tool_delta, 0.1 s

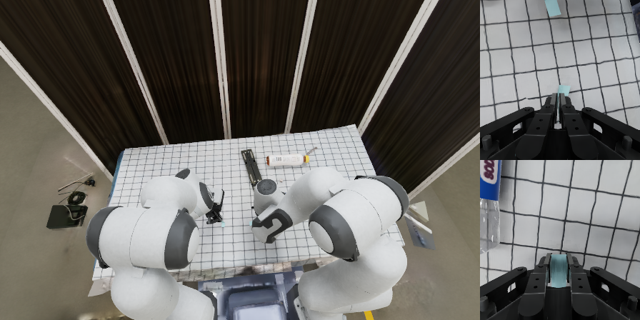R 72 1110 426, 0 100 1, 19 1 -98, 17. L -125 1086 428, 32 94 -13, -12 -10 -99, 3. Camera 1159, -2 82 57, 100 3 0

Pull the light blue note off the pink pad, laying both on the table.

R538510500499499487483 L491531494504485491497
